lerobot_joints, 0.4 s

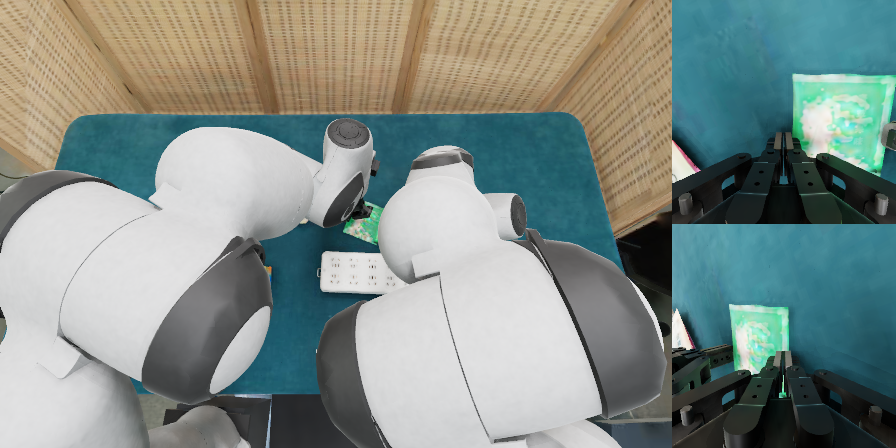R joints 58 33 -48 -138 103 127 -99, 479 -104 21, 21 57 -79, -26 -75 -61, 1. L joints -26 29 -1 -123 0 151 -53, 502 -2 20, -2 0 -100, -32 -95 1, 1. Camera 146 -6 854, 37 3 -93, 7 -100 0
{"right_j1.pos": 57.7, "right_j2.pos": 33.1, "right_j3.pos": -47.9, "right_j4.pos": -138.3, "right_j5.pos": 102.6, "right_j6.pos": 127.5, "right_j7.pos": -99.0, "right_grip.pos": 1, "left_j1.pos": -25.6, "left_j2.pos": 28.9, "left_j3.pos": -1.0, "left_j4.pos": -123.3, "left_j5.pos": 0.0, "left_j6.pos": 151.5, "left_j7.pos": -52.7, "left_grip.pos": 2}

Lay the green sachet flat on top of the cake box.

{"right_j1.pos": 57.2, "right_j2.pos": 35.4, "right_j3.pos": -46.7, "right_j4.pos": -137.4, "right_j5.pos": 103.4, "right_j6.pos": 127.5, "right_j7.pos": -99.0, "right_grip.pos": 0, "left_j1.pos": -26.2, "left_j2.pos": 29.9, "left_j3.pos": -2.5, "left_j4.pos": -121.6, "left_j5.pos": -1.2, "left_j6.pos": 151.7, "left_j7.pos": -52.9, "left_grip.pos": 0}
